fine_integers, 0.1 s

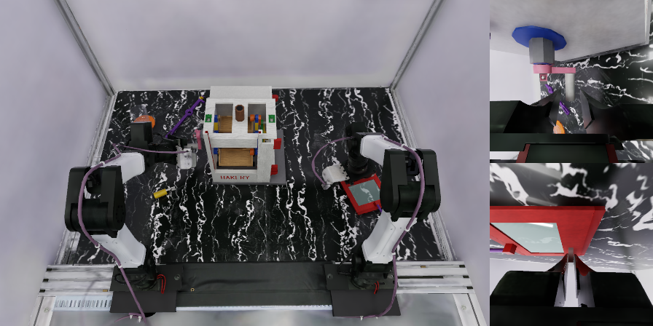R 329 -385 28, 7 -24 -97, 95 31 -1, 10. L 408 217 93, 48 -72 -51, -71 2 -70, 40. Camera -183 11 959, 52 1 -86, 0 -100 -1
32931,-38535,2779,17260,23727,-2287,1002,40778,21732,9280,15363,-22355,15521,3961

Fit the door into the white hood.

33035,-38741,6605,17762,22722,-2521,0,39681,22184,9492,15229,-22313,15262,3948
